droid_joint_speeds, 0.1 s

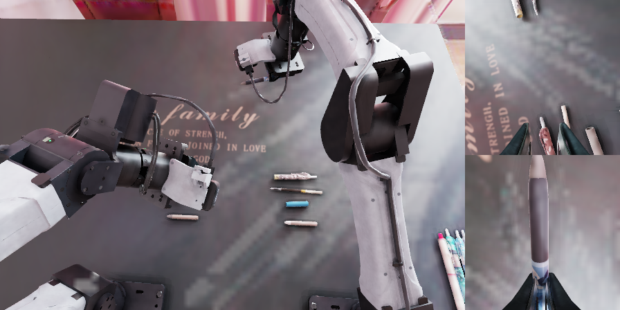R joints 16 150 146 -78 -7 -91, 502 -61 55, 9 16 -98, 94 30 13, 9. L joints -20 66 41 -39 24 84, 218 79 106, 23 -51 -83, -89 23 -39, 21. Camera 59 -11 557, 41 6 -91, 7 -100 -3

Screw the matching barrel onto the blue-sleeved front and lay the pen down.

[-0.06, -0.05, -0.46, 0.20, 0.19, 0.03, 1.00, -0.30, 0.18, 0.15, -0.39, -0.50, -0.47, 0.77]
